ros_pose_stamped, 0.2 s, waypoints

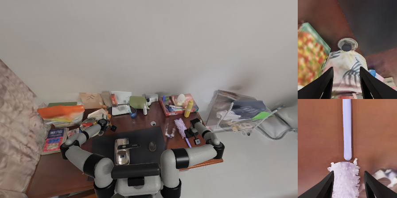R 356 -417 110, 1 0 -100, -23 97 0, 44. L 474 344 122, 11 35 -93, -95 30 0, 38. Camera -111 -49 1178, 65 -3 -76, -6 -100 -1
right_pose: {position: {x: 0.3555, y: -0.4173, z: 0.1102}, orientation: {x: -0.118, y: 0.993, z: -0.001, w: 0.004}}
right_gripper: {position: 0.0441}
left_pose: {position: {x: 0.4741, y: 0.3443, z: 0.1223}, orientation: {x: -0.582, y: 0.792, z: 0.109, w: 0.151}}
left_gripper: {position: 0.0376}

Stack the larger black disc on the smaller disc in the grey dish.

finished: true
